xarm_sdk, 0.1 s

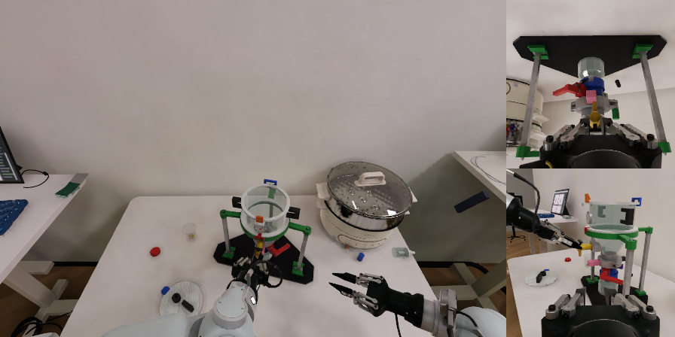R 394 -214 200, 48 84 -26, 87 -50 0, 28. L 464 -10 206, 84 -18 -51, 22 97 2, 16. Camera 100 -9 833, 76 2 -65, 2 -100 -1
right.set_servo_cartesian([393.6, -213.9, 200.2, -179.4, -74.8, 59.6])
right.set_gripper_position(267)
left.set_servo_cartesian([464.4, -9.6, 205.9, 177.9, 59.1, 165.3])
left.set_gripper_position(149)

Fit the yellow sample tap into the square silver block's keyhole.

right.set_servo_cartesian([393.5, -214.0, 200.3, -179.7, -74.7, 59.9])
right.set_gripper_position(278)
left.set_servo_cartesian([464.4, -9.7, 205.9, 178.2, 59.1, 165.6])
left.set_gripper_position(0)
